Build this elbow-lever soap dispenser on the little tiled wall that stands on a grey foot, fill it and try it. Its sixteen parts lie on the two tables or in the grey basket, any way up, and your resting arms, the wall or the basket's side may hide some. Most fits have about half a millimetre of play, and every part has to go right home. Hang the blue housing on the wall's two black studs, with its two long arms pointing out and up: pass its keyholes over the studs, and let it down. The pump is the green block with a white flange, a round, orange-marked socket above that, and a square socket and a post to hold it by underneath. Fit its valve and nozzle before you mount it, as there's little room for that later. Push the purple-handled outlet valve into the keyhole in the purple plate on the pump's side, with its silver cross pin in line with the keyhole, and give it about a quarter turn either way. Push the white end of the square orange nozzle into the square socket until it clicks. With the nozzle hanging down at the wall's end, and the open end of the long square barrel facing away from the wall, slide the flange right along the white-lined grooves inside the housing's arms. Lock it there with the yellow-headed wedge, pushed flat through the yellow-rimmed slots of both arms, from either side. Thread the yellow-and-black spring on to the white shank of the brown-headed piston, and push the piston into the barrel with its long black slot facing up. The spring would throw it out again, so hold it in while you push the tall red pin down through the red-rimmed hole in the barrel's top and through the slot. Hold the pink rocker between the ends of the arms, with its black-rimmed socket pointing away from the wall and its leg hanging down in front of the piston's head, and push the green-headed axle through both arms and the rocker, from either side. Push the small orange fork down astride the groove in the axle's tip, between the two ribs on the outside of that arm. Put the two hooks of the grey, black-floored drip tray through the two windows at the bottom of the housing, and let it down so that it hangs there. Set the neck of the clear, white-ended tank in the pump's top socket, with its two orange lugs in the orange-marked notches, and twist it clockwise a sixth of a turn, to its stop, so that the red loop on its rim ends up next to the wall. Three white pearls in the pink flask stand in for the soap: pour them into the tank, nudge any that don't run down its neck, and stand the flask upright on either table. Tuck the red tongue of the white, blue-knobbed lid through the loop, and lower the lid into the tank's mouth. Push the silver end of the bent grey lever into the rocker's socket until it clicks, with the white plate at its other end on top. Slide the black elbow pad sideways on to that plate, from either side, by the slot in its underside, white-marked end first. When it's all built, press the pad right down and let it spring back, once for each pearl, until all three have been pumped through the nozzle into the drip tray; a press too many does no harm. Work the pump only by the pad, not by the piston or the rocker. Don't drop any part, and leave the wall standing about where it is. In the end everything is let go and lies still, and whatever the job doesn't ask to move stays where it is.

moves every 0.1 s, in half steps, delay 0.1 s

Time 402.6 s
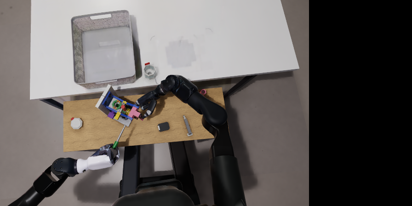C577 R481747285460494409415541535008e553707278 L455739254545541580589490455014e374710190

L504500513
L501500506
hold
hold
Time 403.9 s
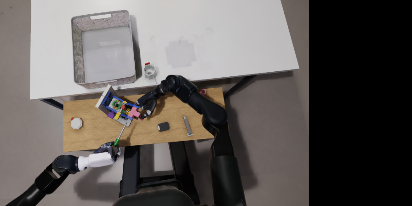C577 R481747285460494409415541535008e553707278 L456739257545541579589490455014e375711192

L509496511
L509498511
L509498511
L509498509e500494518
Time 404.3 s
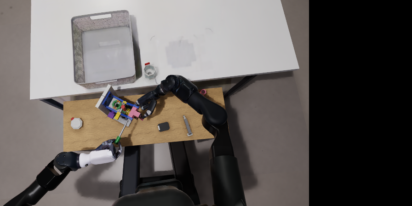C577 R481747285460494409415541535008e553707278 L457739259546540579588490454014e376712195

L505498505e498490514
L501496504
L498496502
L498498502
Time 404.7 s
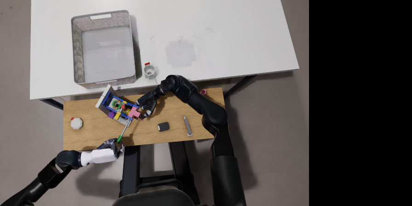C577 R481747285460494409415541535008e553707278 L459739260547541578588489453014e376712197

hold
hold
hold
hold
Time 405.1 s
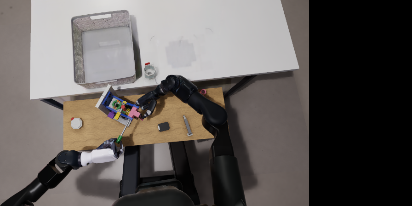C577 R481747285460494409415541535008e553707278 L458738260547540579588489454014e376711197

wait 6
L500498502
L501498504498502500491
L501496508
L501496508
L501500504
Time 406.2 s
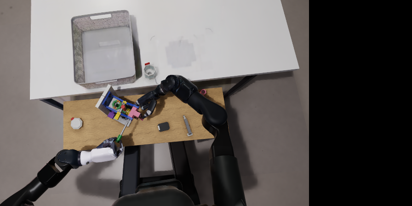C577 R481747285460494409415541535008e553707278 L458738261547541578588489454014e376711198

L500504502
L500506502
L502508502
L502504502
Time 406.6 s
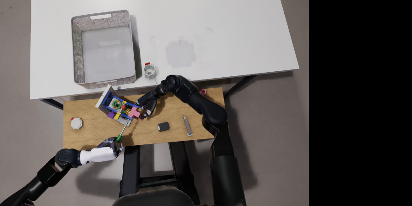C577 R481747285460494409415541535008e553707278 L458739261547541578588488453014e376711198

L502498502
L499496504
L499494504e495488507
L501498504e497490510
L503500506
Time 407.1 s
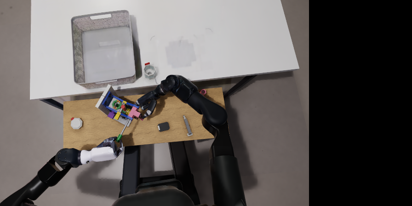C577 R481747285460494409415541535008e553707278 L458739261548541578587488453014e376711199

L503502506
L505502507
L503502506
L501500504
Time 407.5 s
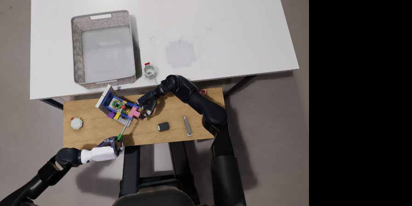C577 R481747285460494409415541535008e553707278 L459739262548541578587488453014e376711200

L501500504
L501500504
L501500504
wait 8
L500498502
L501498504
L503496506
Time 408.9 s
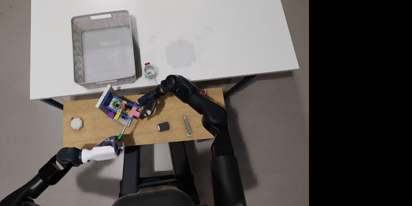C577 R481747285460494409415541535008e553707278 L459739262547541578587489453014e376711200

L505494509
L505496509
L505498509
L503500504
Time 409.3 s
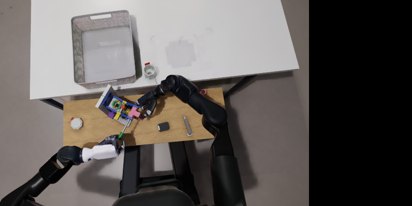C577 R481747285460494409415541535008e553707278 L460739264547541578588489453014e377711202

L504504501
L502506498
L502508500
L500502502
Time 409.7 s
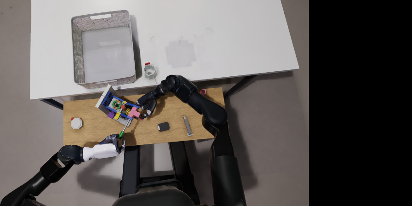C577 R481747285460494409415541535008e553707278 L460739264547541578588488453014e377712202

L498494502
L500496502e495488507
L504500503
hold
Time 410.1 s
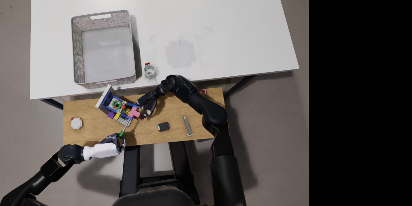C577 R481747285460494409415541535008e553707278 L461739265547541578588489453014e377712203

hold
hold
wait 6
L498496498
L496492497
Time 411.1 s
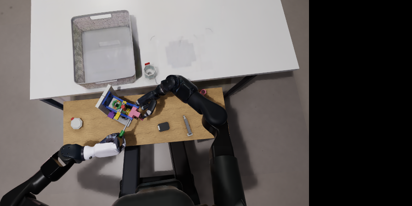C577 R481747285460494409415541535008e553707278 L461739265547541578588488453014e377711204

L498494502
L501498506
L503502504
L504506503
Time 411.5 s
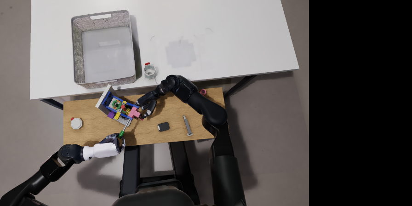C577 R481747285460494409415541535008e553707278 L461739265547541578588488453014e377711204

L504508503
L502508502
L499502504
L499496506
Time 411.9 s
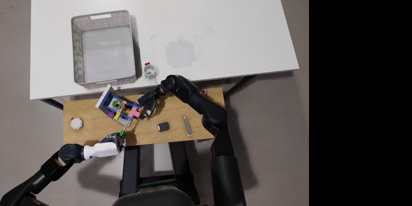C577 R481747285460494409415541535008e553707278 L461739266547541578588488453014e377711204

L501498508
L505502509
L503502506
L501502504
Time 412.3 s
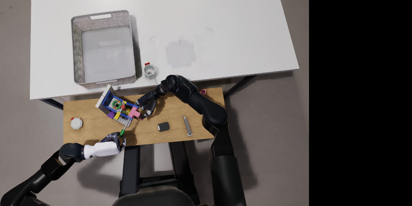C577 R481747285460494409415541535008e553707278 L461739266547541578588488453014e377711205

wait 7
R500500500500500500521
R500500500500500500521
R500500500500500500510
R500498500500500500505
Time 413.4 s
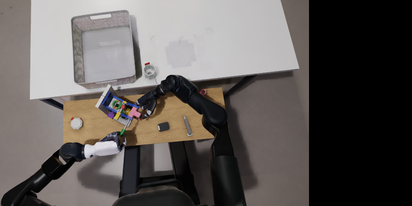C577 R481747285460494409415541535017e553707278 L461739267547541578588488453014e378712205

hold
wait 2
R502496512
R505490523
R502492518
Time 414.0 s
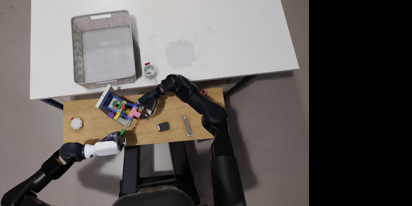C577 R483747287460495408416542534018e552706278 L461739267547541578587488453014e378712205

R498490516
R498490514
R498490516
R496490514
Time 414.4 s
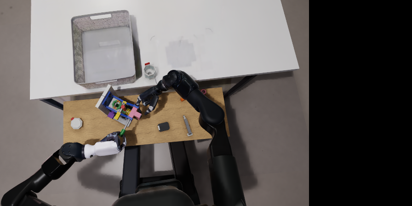C577 R484746291460495409416542535018e549705279 L461739267547541578587488453014e378712205

R496490512
R496490512
R496492512
R495494507
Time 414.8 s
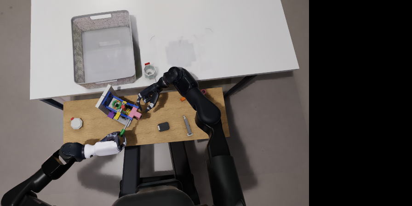C577 R484744294460495409416542535018e546704279 L461739267547541578587488453014e378712205

R492496501
R494498497
R496498497
hold
